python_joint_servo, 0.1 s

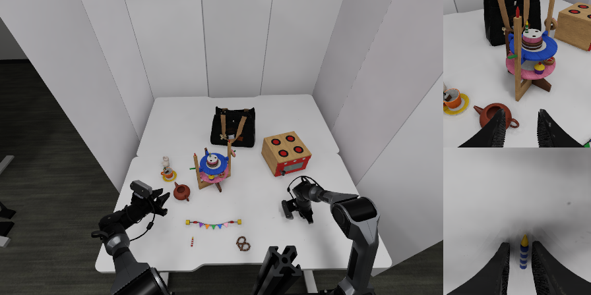R joints 11 114 -62 -23 46 -68, 335 -278 15, 2 -26 -96, 99 13 -2, 19. L joints 39 65 -38 -75 63 107, 303 305 254, 77 -46 -44, -51 -86 -1, 27. Camera -129 78 961, 68 1 -73, 0 -100 -2
right.servo_j([0.189, 1.994, -1.085, -0.396, 0.799, -1.183])
right.gripper.move(0.019)
left.servo_j([0.674, 1.142, -0.657, -1.316, 1.108, 1.863])
left.gripper.move(0.027)

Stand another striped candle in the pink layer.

right.servo_j([0.189, 1.993, -1.087, -0.396, 0.792, -1.181])
right.gripper.move(0.000)
